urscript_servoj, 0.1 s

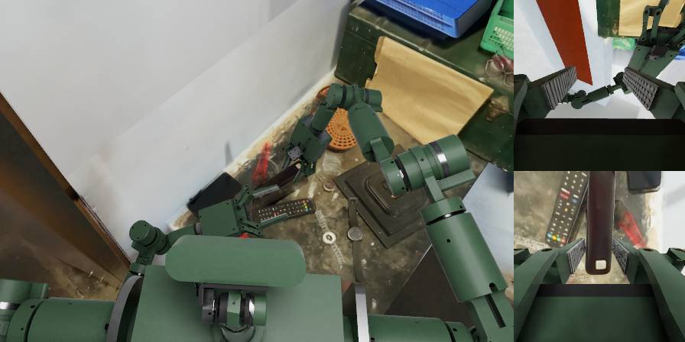R joints 9 109 71 30 36 70 -127, 544 -104 89, -1 22 -98, 76 63 13, 45. L joints 81 115 -81 -84 -83 62 -84, 375 -68 212, 26 -92 31, 95 30 8, 73. Camera -123 -34 1145, 53 3 -85, 5 -100 0
servoj([0.1552, 1.8996, 1.2456, 0.5189, 0.6298, 1.2241, -2.2207]) # right
rq_move(120) # right
servoj([1.4137, 2.0107, -1.4072, -1.4660, -1.4553, 1.0806, -1.4645]) # left
rq_move(36) # left

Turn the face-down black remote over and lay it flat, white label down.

rq_move(137) # right
servoj([1.4647, 2.0130, -1.4522, -1.4714, -1.4879, 1.0472, -1.4348]) # left
rq_move(30) # left
